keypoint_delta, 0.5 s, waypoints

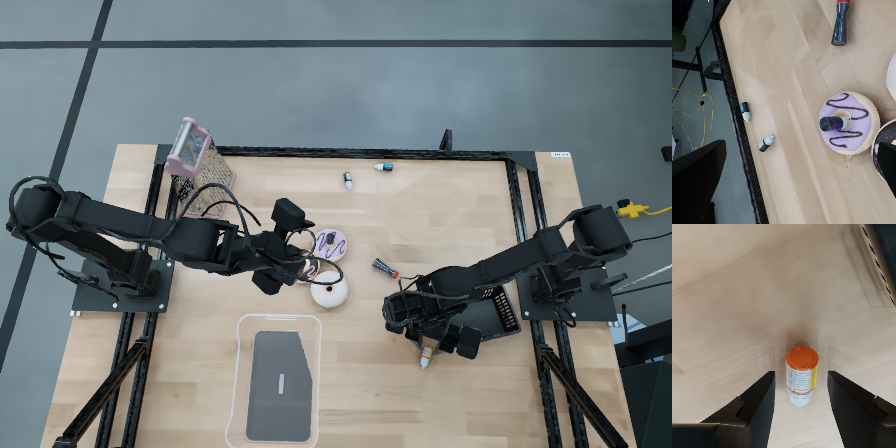R 203 1005 158, 2 93 -36, 92 -16 -36, 28. L -62 845 341, 64 64 42, -32 73 -60, 79. Camera 1034, 0 91 41, 100 0 0

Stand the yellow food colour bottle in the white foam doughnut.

R500511495525497492477504510 L500500500499503497502497503
